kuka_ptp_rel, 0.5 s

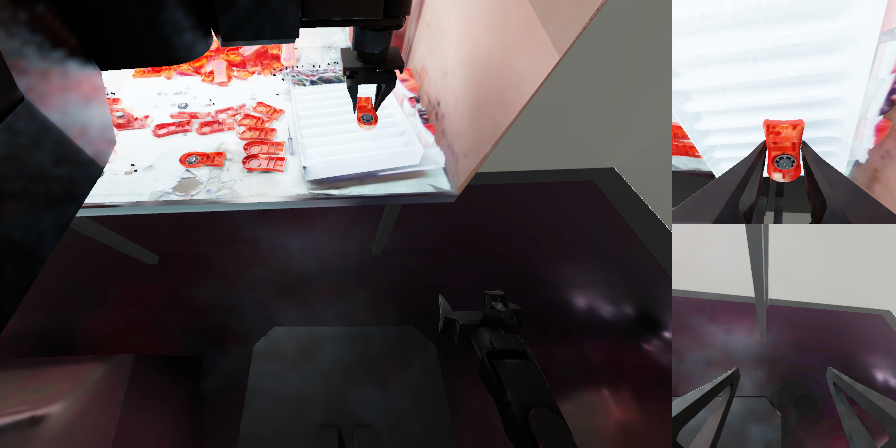R joints 41 9 -3 -116 -1 -3 19, 326 -262 -167, 83 -7 -55, 1 -99 14, 99. L joints 94 2 -102 60 116 64 -71, 656 -34 77, 2 1 -100, 7 -100 -1, 40. Torso joints 160. Base. Camera 220 23 353, 50 1 -87, 0 -100 -1

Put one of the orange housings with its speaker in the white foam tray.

L: PTP_REL {A1 -4.25, A2 4.30, A3 2.88, A4 -6.08, A5 -2.87, A6 3.83, A7 0.35}
L: GRIP(19.7)
